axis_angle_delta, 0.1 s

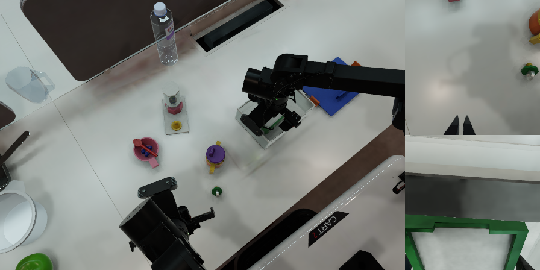R 383 -87 35, 2 -17 -99, 99 11 0, 84. L 284 312 155, 38 -15 -91, -26 -97 5, 4. Camera 206 291 772, 30 -21 -93, -57 -82 0

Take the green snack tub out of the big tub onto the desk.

right position: 0.0 0.0 0.0; rotation: 0.36 -0.40 0.84 0.1; gripper: 8.2
left position: 0.0 0.0 0.0; rotation: -0.96 -0.03 -0.29 0.1; gripper: 0.4
